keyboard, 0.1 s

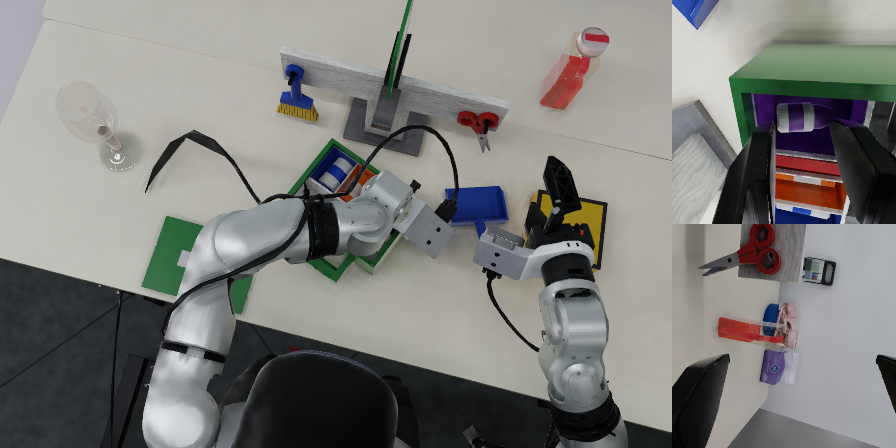R 239 710 230, -3 35 94, -2 -94 35, 80. L 75 876 255, 10 98 19, -59 21 -78, 29. Camera 940, 0 97 26, 100 0 0

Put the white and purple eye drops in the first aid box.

R> z2 L> z12
